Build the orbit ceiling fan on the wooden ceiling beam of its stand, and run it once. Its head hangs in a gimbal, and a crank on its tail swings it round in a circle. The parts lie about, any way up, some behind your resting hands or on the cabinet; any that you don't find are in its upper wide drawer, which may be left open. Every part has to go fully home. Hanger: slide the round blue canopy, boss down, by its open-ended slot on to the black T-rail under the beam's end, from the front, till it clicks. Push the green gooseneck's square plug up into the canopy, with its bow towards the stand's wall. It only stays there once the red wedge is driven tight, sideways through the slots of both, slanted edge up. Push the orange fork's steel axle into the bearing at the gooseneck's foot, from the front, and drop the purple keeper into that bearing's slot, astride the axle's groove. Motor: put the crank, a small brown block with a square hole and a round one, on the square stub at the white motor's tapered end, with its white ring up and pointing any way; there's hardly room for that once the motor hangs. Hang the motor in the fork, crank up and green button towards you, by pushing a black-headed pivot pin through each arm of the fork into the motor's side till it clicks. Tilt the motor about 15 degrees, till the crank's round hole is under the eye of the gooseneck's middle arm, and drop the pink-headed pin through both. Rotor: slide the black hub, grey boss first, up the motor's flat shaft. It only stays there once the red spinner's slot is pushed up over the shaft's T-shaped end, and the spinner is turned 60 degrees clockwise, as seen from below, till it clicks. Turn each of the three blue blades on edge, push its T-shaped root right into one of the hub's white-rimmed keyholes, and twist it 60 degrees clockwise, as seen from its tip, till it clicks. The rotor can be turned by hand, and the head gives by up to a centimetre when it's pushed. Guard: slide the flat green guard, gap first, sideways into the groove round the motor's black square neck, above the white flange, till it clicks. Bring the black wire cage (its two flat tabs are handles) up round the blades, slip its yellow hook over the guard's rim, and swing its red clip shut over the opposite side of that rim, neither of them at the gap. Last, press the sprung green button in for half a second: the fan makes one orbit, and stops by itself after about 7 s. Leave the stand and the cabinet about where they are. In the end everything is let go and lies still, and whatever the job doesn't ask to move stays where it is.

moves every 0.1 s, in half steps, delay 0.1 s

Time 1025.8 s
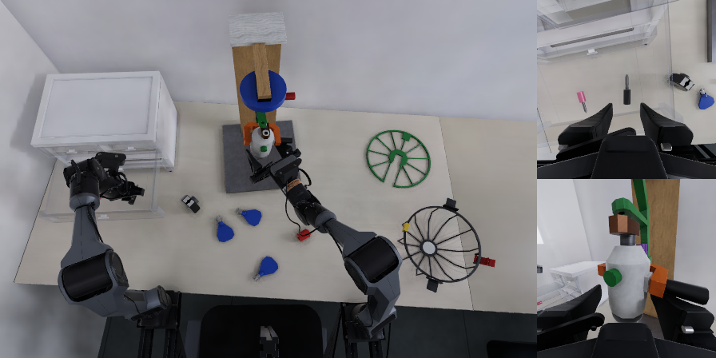C568 R495708361443493582581512557080 L397733332501599513599501488044

R506508502
R504504502
R506500500
R506498500
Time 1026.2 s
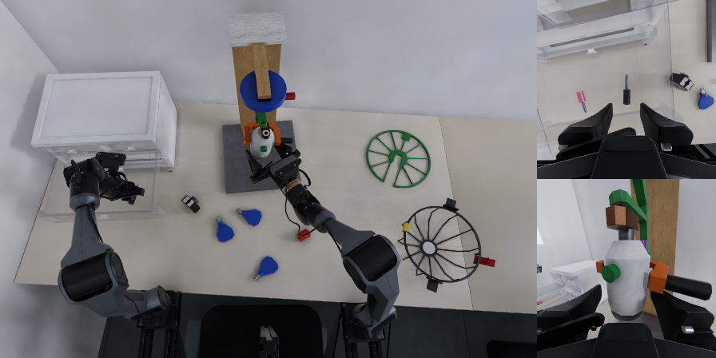C568 R495710361443494582581513557080 L397733332501599513599501488044

R506498500
R506498500
R506498500
R506498500
R506498500
R506498500
R506500500
R504502500
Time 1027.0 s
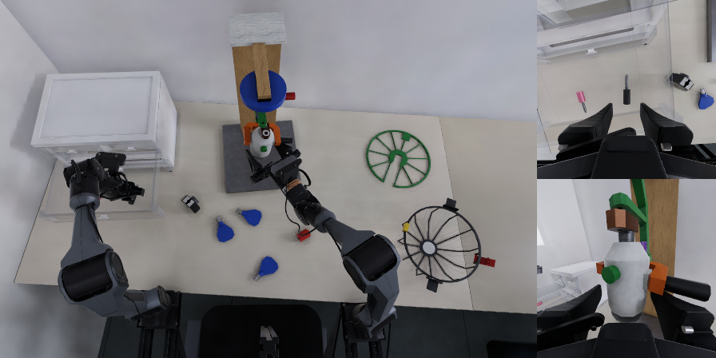C568 R495709361443493582581513557080 L397733332501599513599501488044

R502504500
R502504500
hold
R504506498498502496500
R504510498498502494500
R504508500
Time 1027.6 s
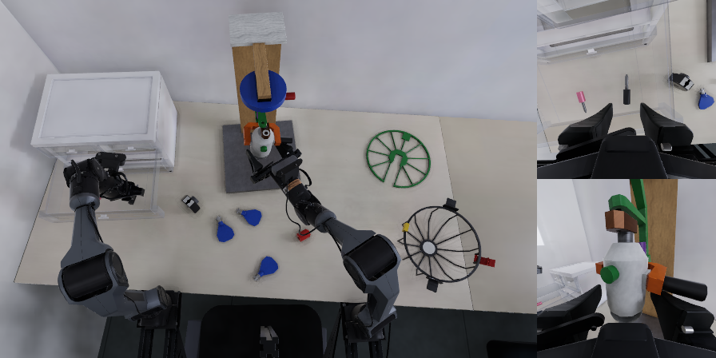C568 R496709361443493582581513557080 L397733332501599513599501488044

R502506500
R502504500
R502504500
R502504500
R502504500
R504504500
hold
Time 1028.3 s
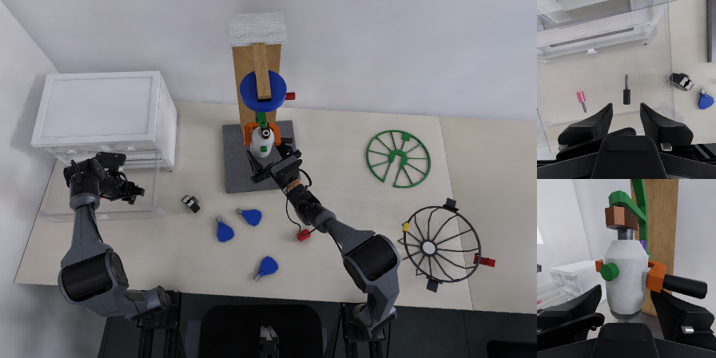C568 R496710361443494582581512557080 L397733332501599513599501488044

hold
hold
hold
hold
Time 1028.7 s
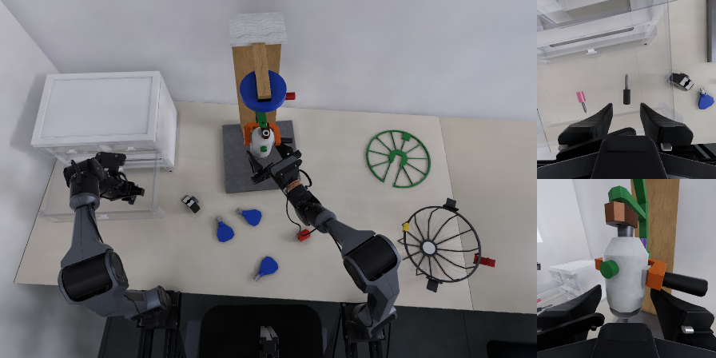C568 R496710361443495582581512557080 L397733332501599513599501488044

hold
hold
hold
R500500500500502500460
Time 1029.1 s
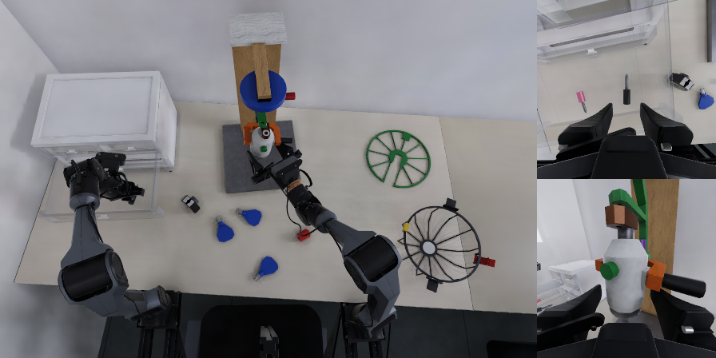C568 R496710361443495582581511557080 L397733332501599513599501488044

R500500500500502500460
R498500500500500500460
R498500498500500502460
R496500498500498502460
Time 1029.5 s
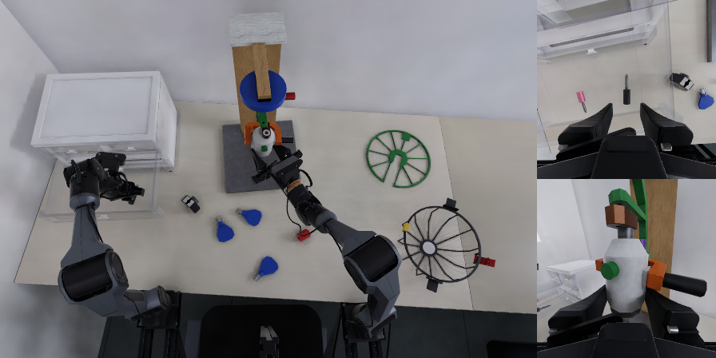C568 R497710361444495583582511556058 L397733332501599513599501488044

R496500498500498502460
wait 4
R498494496492498499490
R498488494486498495490
R498486494479496491490
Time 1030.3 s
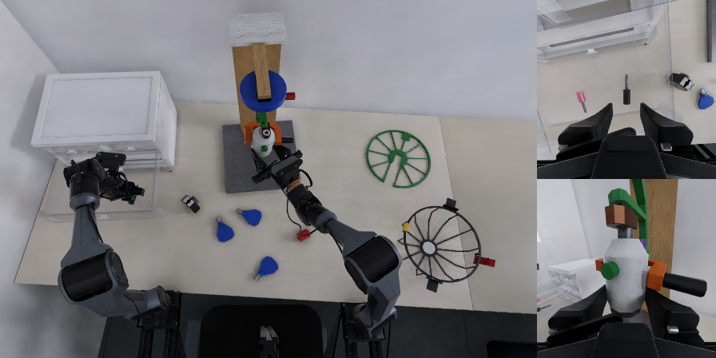C568 R497710361444497583582512556058 L397733332501599513599501488044

R498484494477496489490
R500484496477498489490
R500484496479498489490
R500480498485498491490
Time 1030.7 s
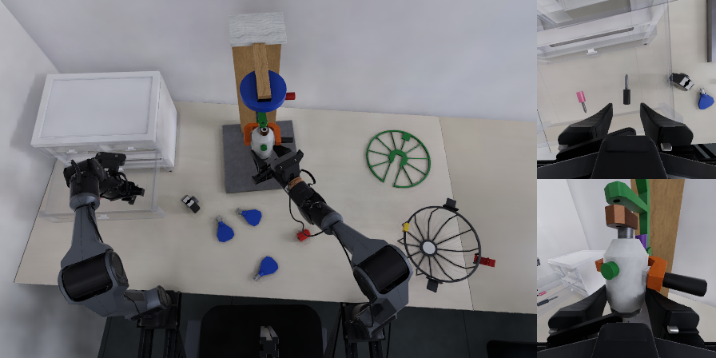C568 R497710359443514581582514556058 L397733332501599513599501488044

R500476498490498495490
R498476500
R498476502
R496476502
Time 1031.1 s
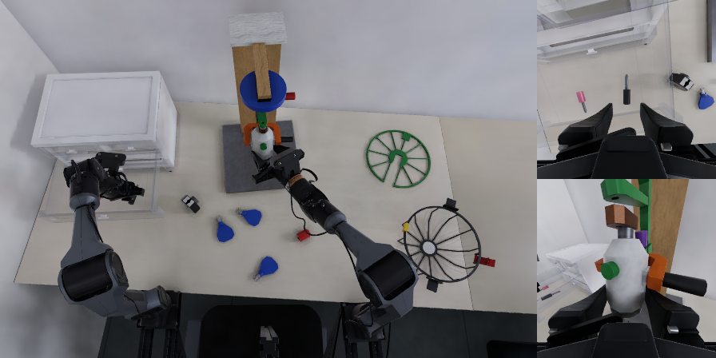C568 R497710359443521579582515555058 L397733332501599513599501488044

R496476502
R496476502
R496476502
R496476502
R496476502
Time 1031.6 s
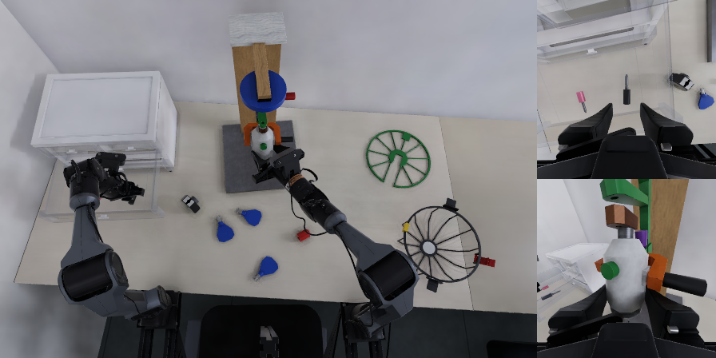C568 R497710359443521579582515555058 L397733332501599513599501488044

R496478502
R496478502
R496478502
R496478500504498504490
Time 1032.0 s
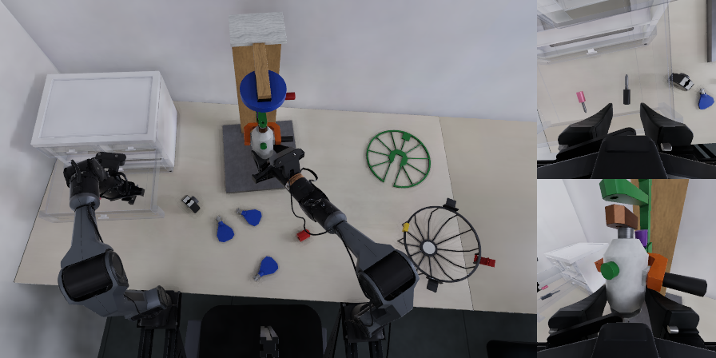C568 R497710359443522579582515555058 L397733332501599513599501488044

R496478500506498504490
R498478502506498504490
R498478502506500504490
R498478502506500504490
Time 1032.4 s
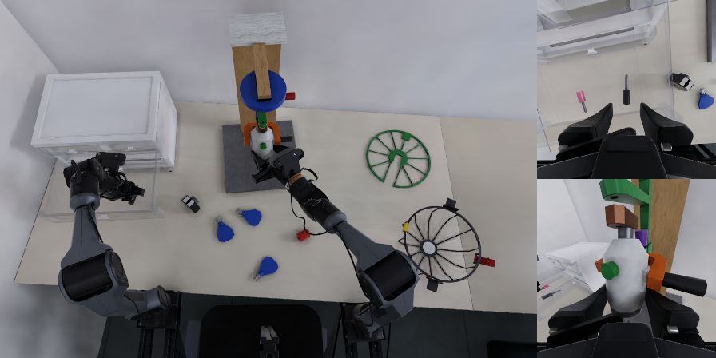C568 R497710359443522579582515555058 L397733332501599513599501488044

R498478502506500504490
R498478502506500504490
R496482500504500504490
R492486499502498506490
R492484499502498506490
R494484498504498506490
R494484500504498504490
R494484500504498504490
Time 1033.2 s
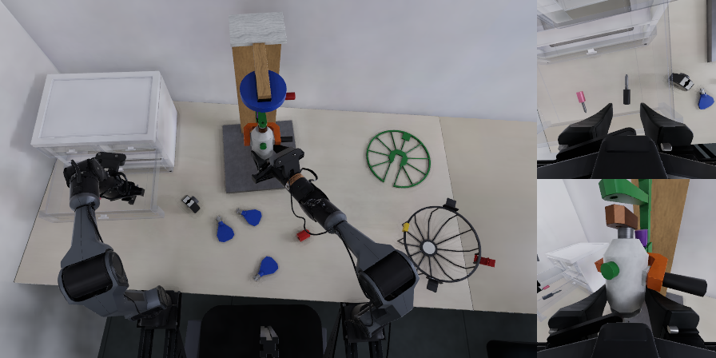C568 R497710359443522579582516555058 L397733332501599513599501488044

R494484500504500504490
R494484500
R494484500504498504490
R496484500504498504490
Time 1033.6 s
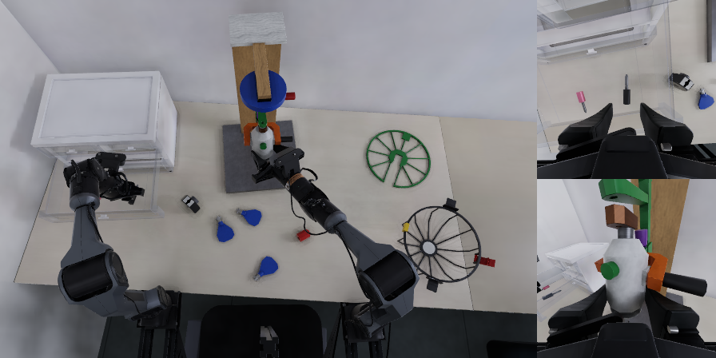C568 R497710359443522579582516555058 L397733332501599513599501488044

R494484500504498504490
R494484500504498504490
R494484500504500504490
R496484500504500504490
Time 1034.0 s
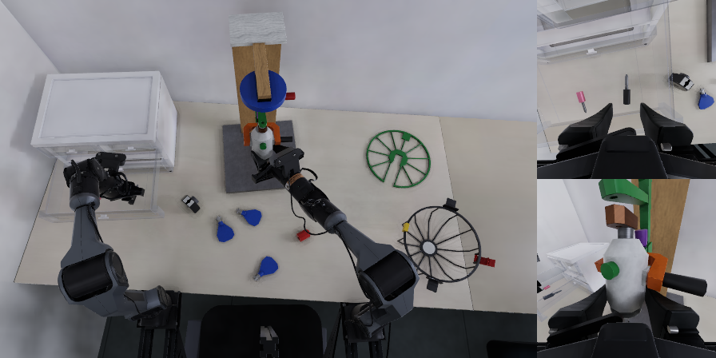C568 R497710359442522579582516555058 L397733332501599513599501488044

R494484500506498504490
R494484500504498504490
R494484500504498504490
R494484500504500504490 L500520500
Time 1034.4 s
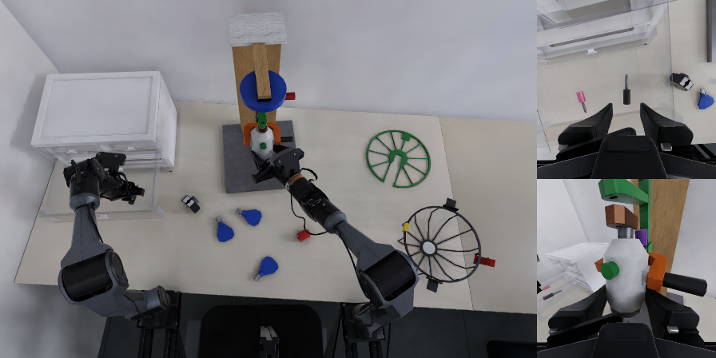C568 R497710359443522579582516555058 L397733332501599513599501488044

R494484500506500504490 L502540502
R494484500506498504490 L502550502
R496484500504498504490 L499548508
R494484500504498504490 L497530510
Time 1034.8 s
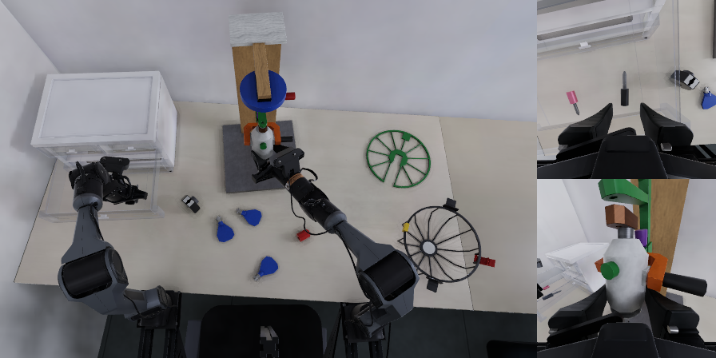C568 R497710359443522579582516555058 L398740331502599510599499488044

R494484500504498504490 L497524510
R494484500506500504490 L497522510
R494484500504500504490 L497522510
R494484500504498504490 L499516508
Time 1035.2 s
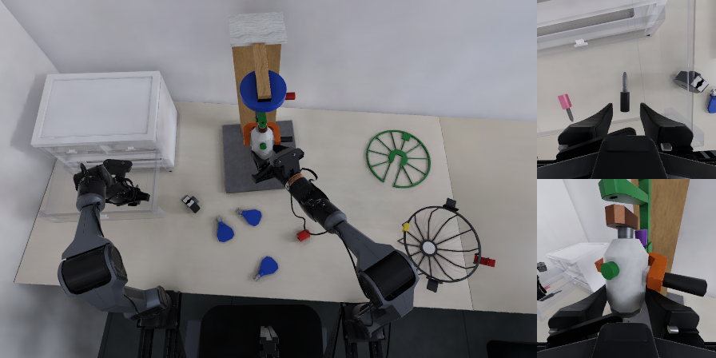C568 R497710359443522579582516555058 L397744331502599511599499488044

R496484500504498504490 L499514508
R494484500506498504490 L499514508
R494484500506498504490 L499516510
R496484500506500504490 L499516510
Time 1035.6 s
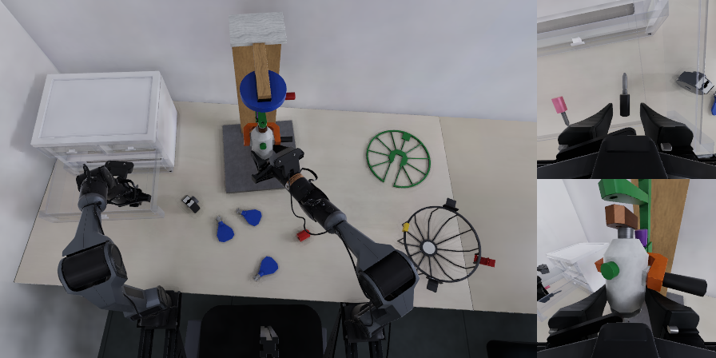C568 R497710359443522579582516555058 L398747331502599511599499488044

R494484500504500504490 L499510508
R494484500506498504490 L496506506
R494484500504498504490 L496502506
R494484498504498504490 L496500506
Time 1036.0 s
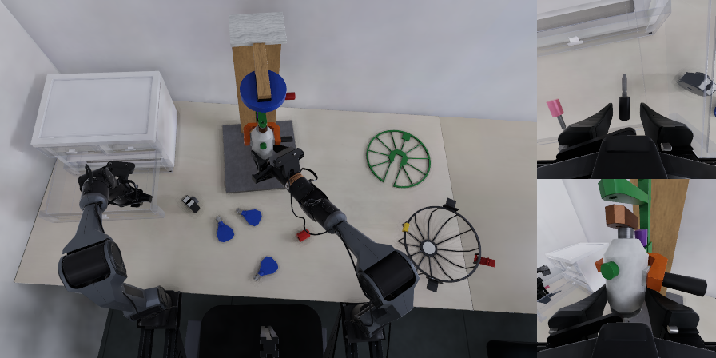C568 R497710359443522579582516555058 L398748332502599511599499488044

R494484500504498504490 L496500506
R494484500506498504490 L496500506
R494484500506498504490 L496500506
R494484500506498504490 L496500506
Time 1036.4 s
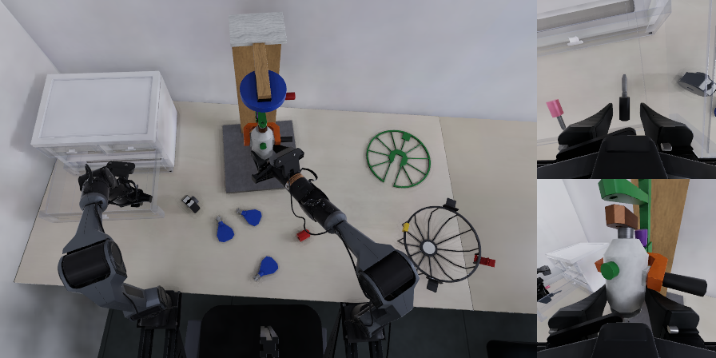C568 R497710359443522579582516555058 L398748332502599511599500488044

R494484500504498504490 L498500504
R494484500504500504490
R496484500506500504490
R494484500506498504490
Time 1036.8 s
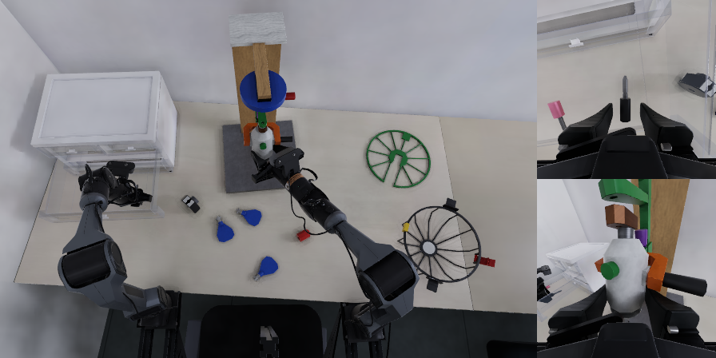C568 R497710359443522579582516555058 L397748332501599512599500488044

R496484500504498504490
R494484498504498504490
R494484500504498504490 L500500500500500500460
R494484500506498504490 L500500500500500500460
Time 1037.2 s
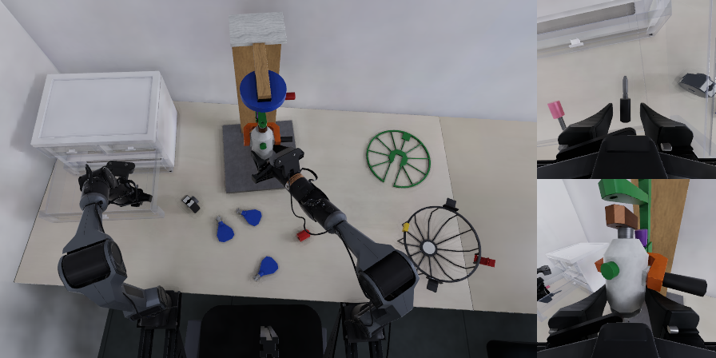C568 R497710359443522579582516555058 L397748332501599512599500488029

R494484500506498504490 L500500500500500500473
R496484500506500504490 L500500500500500500486
R496484500504500504490 L500500500500500500486
R494484500506498504490 L500500500500500500486
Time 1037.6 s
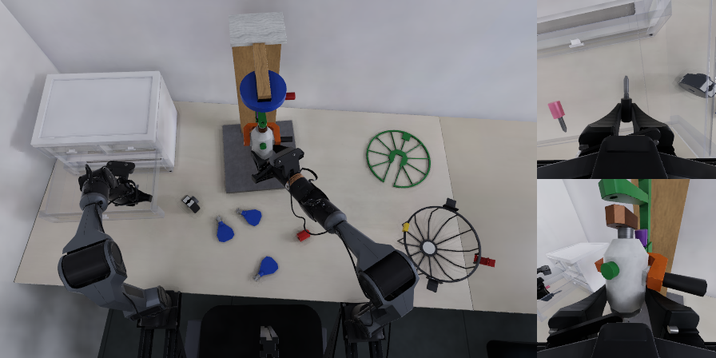C568 R497710359443522579582516555058 L397748332501599512599500488016

R494486500504498504490
R494484500504498504490
R494484500506498504490
R494484500506498504490
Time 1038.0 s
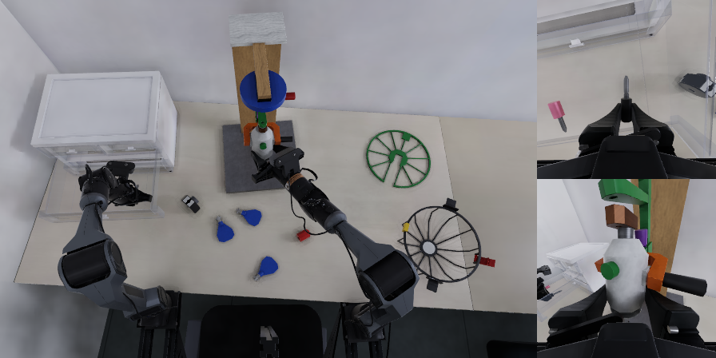C568 R497710359443523579582516555058 L397748332501599512599500488015

R494484500506498504490
R494484500504498504490
R494484500504498504490
R494484500506500504490
R496484500506500504490
R496484500506498504490
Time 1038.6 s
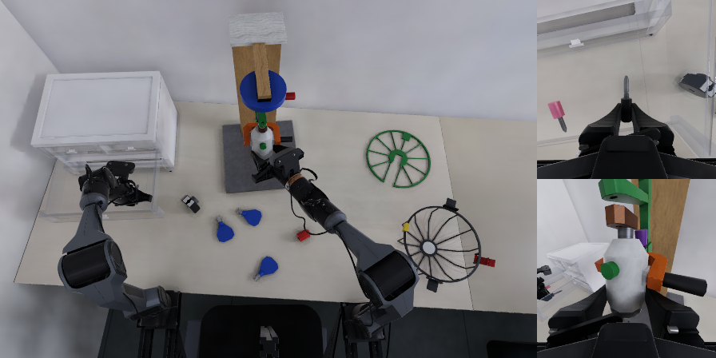C568 R497710359443523579582516555058 L397748332501599512599500488015

R494484500504498504490
R494484498504498504490
R494484500506498504490
R494484500506498504490
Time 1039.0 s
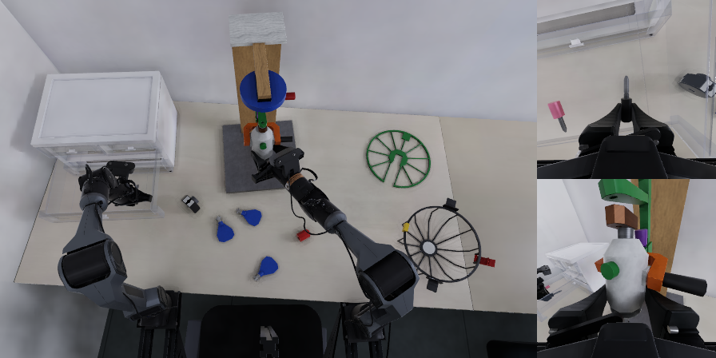C568 R497710359443523579582516555058 L397748332501599512599500488016

R494484500506498504490 L500474500
R494484500506498504490 L500450500
R494484500506498504490 L502426508504506504490
R494484500504498504490 L505410516510510507490
R496486500504500504490 L510404527517518513490
R496486500504500504490 L512402535523524519490
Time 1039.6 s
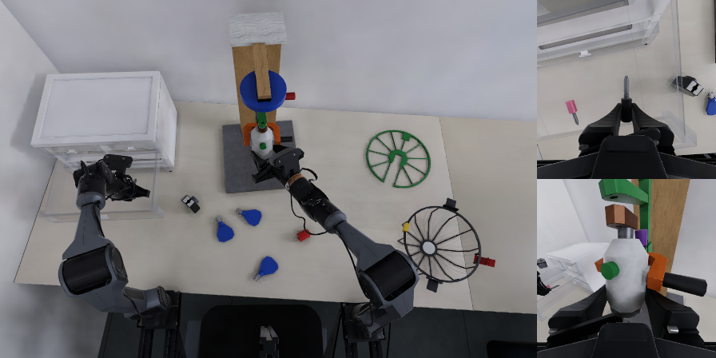C568 R497710359443523579582516555058 L399737335500599517599503483016

R496486500 L520400537525528522490
R496486500504500504490 L524398539530530524490
R496486500504500504490 L530406538527532522490
R496486500504498504490 L534412538527534522490
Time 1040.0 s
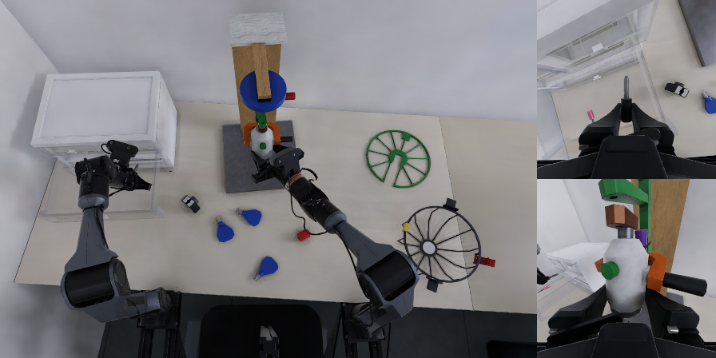C568 R497710359443522579582516555058 L403725341494596529594514470016

R496486500 L543426541525536522490
R496486500 L547436543525538522490
R496486500504500504490 L555450545523540523490
R496486500506500504490 L559456544523542521490
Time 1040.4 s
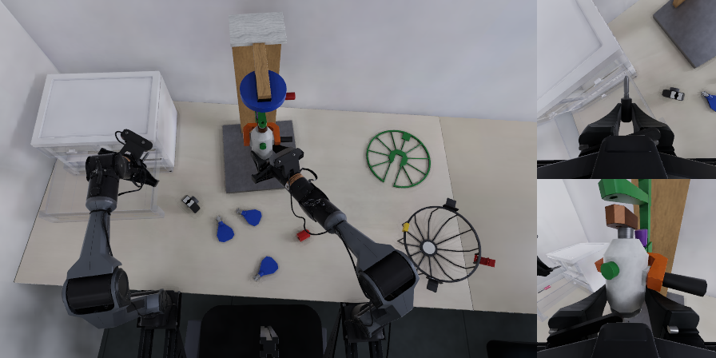C568 R497710359442523579582516555058 L411717347493591541584528453016

R496486500506500504490 L567460544523542521490
R496486500 L571460542523542519490
R496486500 L574460537523542519490
R496486500 L576462535523542519490
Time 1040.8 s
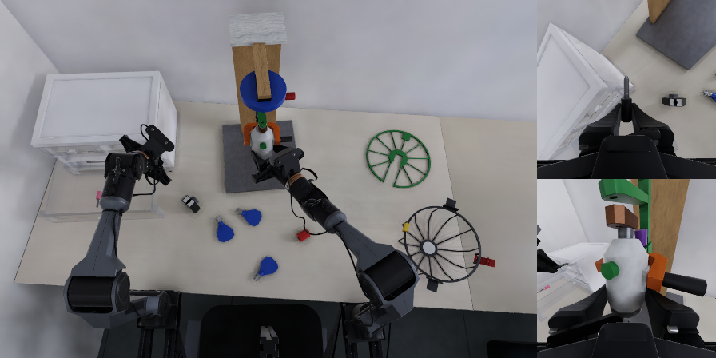C568 R497710359443522579582516555058 L423713353496586551567540437016

R496486500 L578462531523542519490
R496486500 L580462529523542517490
R496486500 L553470521519528511490
R496486500 L555470519519528511490
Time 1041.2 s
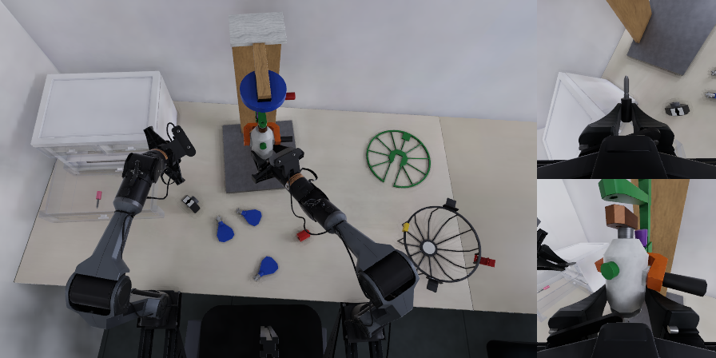C568 R497710359443522579582516555058 L438710357503580560545552427016

R496486500 L565470516519530513490
R496486500 L555474513517524511490
R496486500 L559474510517526509490
R496486500 L567472510519530509490
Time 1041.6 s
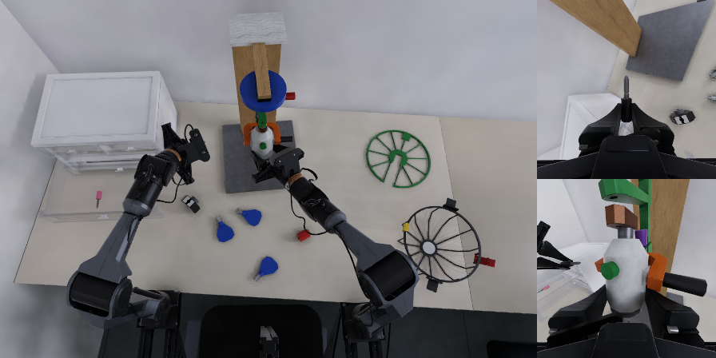C568 R497710359443522579582516555058 L446708358508576564532559426016

R494486498 L557474508517526509490
R494486498 L559476506517524509490
R496486500 L554478505514520507490
R498486500 L548478505514518505490
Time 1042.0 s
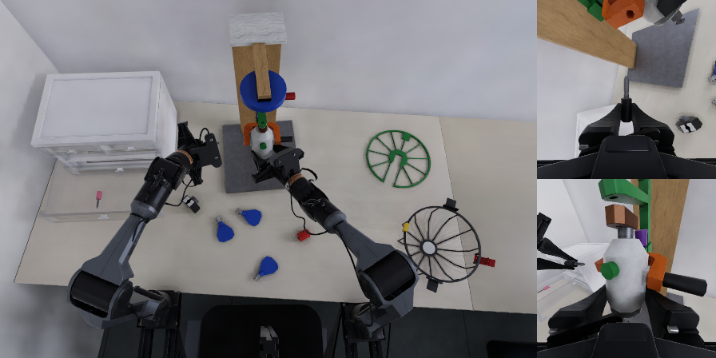C568 R497710359443522579582516555058 L456706358515572567519565426016

R498486500 L542480505512514505490
R496486500 L537480508510510503490
R496486500 L533482508508508503490
R496486500 L527480508508504500490
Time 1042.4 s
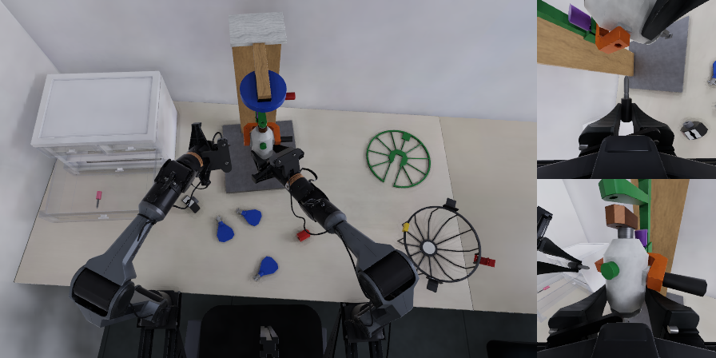C568 R497710359443522579582516555058 L463705358518570569510568427016

R496486500 L523480509508502498490
R496486500 L521480509506500498490
R498486500 L521480509506500498490
R498486500 L519482509506498498490
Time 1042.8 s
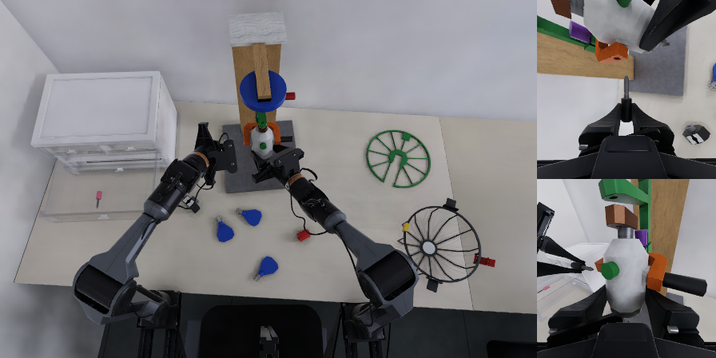C568 R497710359443522579582516555058 L467705358520570569507569428016

R496486500 L516484507
R496486500 L510484507
R496486500 L504484508
R498486500 L500486506
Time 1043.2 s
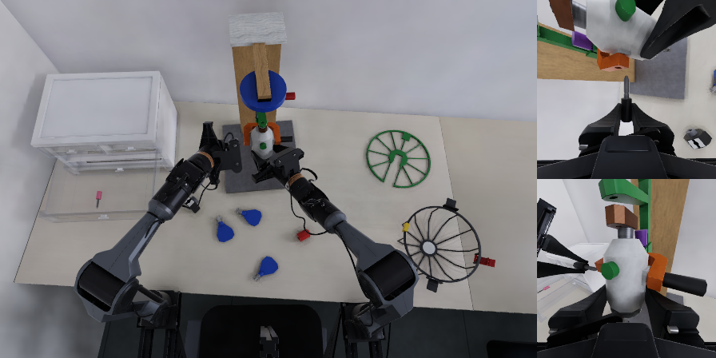C568 R497710359443522579582516555058 L470704358520569570507570429016

R496486500 L498486506
R496486500 L498486504
R496486500 L498486504
R498486500 L498486504
R498486500 L498486504
R498486500 L498488504
R498486500 L498488504
